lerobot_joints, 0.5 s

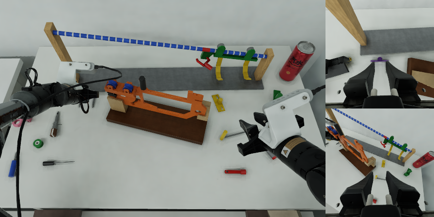R joints 21 49 -31 -2 23 -6, 249 -201 204, 76 26 -60, 41 -91 12, 31. L joints -5 105 -55 -11 10 8, 428 267 54, 57 -3 -82, -5 -100 1, 27. Camera -4 -7 705, 50 2 -87, 1 -100 -1
{"right_j1.pos": 20.7, "right_j2.pos": 48.7, "right_j3.pos": -30.6, "right_j4.pos": -1.7, "right_j5.pos": 23.1, "right_j6.pos": -6.0, "right_grip.pos": 35, "left_j1.pos": -4.8, "left_j2.pos": 104.5, "left_j3.pos": -54.9, "left_j4.pos": -11.4, "left_j5.pos": 10.0, "left_j6.pos": 7.5, "left_grip.pos": 30}

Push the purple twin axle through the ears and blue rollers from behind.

{"right_j1.pos": 20.7, "right_j2.pos": 48.7, "right_j3.pos": -30.6, "right_j4.pos": -1.7, "right_j5.pos": 23.1, "right_j6.pos": -6.0, "right_grip.pos": 34, "left_j1.pos": -4.6, "left_j2.pos": 108.3, "left_j3.pos": -56.9, "left_j4.pos": -11.8, "left_j5.pos": 8.4, "left_j6.pos": 7.8, "left_grip.pos": 30}
